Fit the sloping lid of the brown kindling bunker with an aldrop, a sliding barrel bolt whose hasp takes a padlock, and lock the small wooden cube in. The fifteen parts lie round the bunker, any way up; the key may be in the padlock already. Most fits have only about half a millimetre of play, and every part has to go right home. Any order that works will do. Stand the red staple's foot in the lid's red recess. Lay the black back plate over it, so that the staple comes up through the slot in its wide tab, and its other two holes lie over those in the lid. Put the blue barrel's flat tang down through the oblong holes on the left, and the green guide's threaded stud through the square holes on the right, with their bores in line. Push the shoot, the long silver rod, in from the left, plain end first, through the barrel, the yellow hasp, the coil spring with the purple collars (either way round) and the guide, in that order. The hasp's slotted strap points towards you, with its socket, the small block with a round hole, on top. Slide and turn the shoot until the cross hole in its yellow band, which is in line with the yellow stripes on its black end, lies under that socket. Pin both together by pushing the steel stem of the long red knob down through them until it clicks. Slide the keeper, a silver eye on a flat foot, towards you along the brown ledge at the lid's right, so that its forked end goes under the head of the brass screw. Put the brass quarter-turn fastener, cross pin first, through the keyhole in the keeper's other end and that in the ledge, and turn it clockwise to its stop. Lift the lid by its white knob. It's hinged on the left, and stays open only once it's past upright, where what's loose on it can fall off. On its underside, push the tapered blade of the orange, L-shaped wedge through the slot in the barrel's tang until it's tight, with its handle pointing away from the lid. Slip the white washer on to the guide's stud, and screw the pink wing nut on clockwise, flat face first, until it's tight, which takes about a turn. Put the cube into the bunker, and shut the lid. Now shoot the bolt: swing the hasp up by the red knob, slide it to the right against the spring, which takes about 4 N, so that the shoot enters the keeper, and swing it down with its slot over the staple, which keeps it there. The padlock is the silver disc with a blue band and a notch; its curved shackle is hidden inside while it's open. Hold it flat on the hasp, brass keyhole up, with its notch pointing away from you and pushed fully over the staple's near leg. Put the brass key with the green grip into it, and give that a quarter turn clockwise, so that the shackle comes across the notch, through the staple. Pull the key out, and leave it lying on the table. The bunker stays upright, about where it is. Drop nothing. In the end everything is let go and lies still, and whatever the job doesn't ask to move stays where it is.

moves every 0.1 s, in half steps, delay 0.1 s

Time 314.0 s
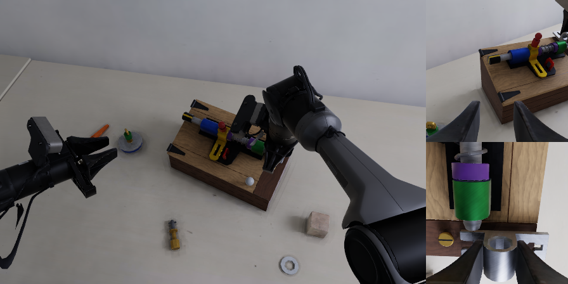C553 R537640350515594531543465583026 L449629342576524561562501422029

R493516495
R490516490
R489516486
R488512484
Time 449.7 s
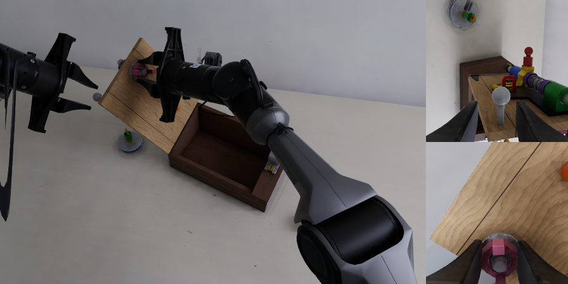C553 R465603368425534557489578439028 L442607354544580541531444577033

R493488495478508523490
R493490495480506521490
R493490495483506518490
R493490495487504515490
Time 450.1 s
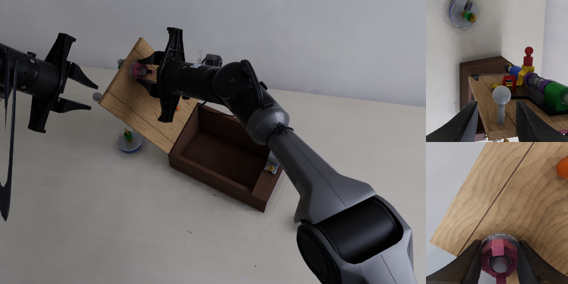C553 R465603368425533557484575435028 L442607354544580541531444577033

R493490495490504510490
R495490495492502510490
R494490493491502508490
R494490493493502508490
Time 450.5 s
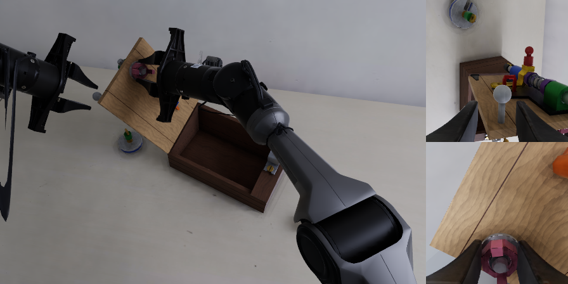C553 R465604368424533557482573434028 L442607354544580541531444577033

R495490495495502505490
R495490495
R495490495
R495490495
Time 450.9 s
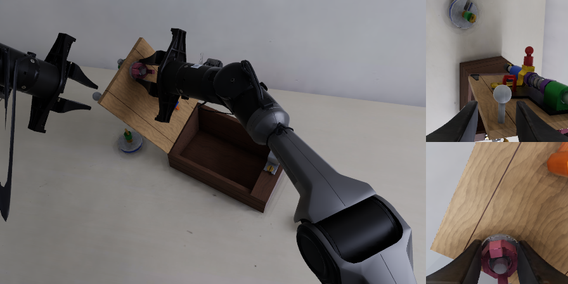C553 R465604368425533557479569431029 L442607354544580541531444577033

R495490495
R493490495490502510490
R492490493479508519490
R492488493476510522490
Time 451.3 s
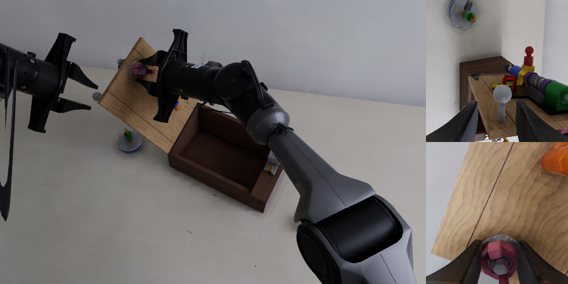C553 R466604368425533557473563427029 L442607354544580541531444577033

R492488493474510522490
R492484493495502507474
R493480495509496496475
R491480496513496493475
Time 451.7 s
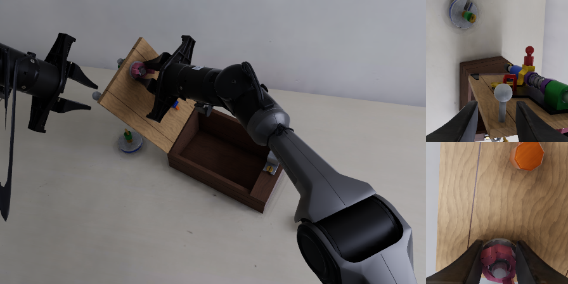C553 R466605368424534556461546420026 L442607354544580541531444577033

R491480496513496493475
R493480495513496495490
R491480496513494495490
R493480495513494495490
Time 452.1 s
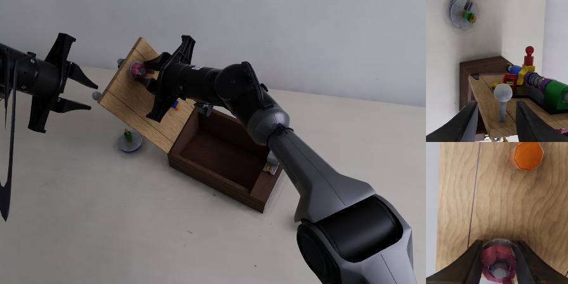C553 R466605368425534556461546420026 L442607354544580541531444577033

R493480495513494495490
R493480495513494495490
R491480496513494495490
R493480495513494495490
R493480495513494495490
R493480495513494495490
R493480495499500504490
R493482495485506516490
R493480495478510521490
R491480496471512527490
R491480496478510521490
